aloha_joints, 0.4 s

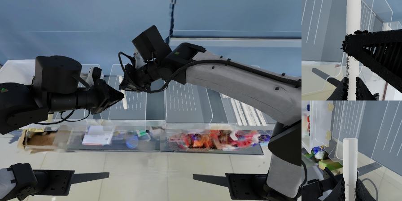R joints 51 124 113 -34 -26 54, 308 97 189, 6 77 -64, 16 -64 -75, 12. L joints -45 77 58 -20 7 -72, 264 100 197, 44 -63 -64, 18 -63 75, 12. Camera 46 -13 560, 49 2 -87, 2 -100 -1
[-0.791, 1.348, 1.005, -0.348, 0.126, -1.249, 0.12, 0.885, 2.170, 1.978, -0.598, -0.459, 0.939, 0.13]

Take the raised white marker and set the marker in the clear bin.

[-0.790, 1.347, 0.999, -0.339, 0.131, -1.252, 0.28, 0.885, 2.163, 1.965, -0.584, -0.462, 0.944, 0.04]
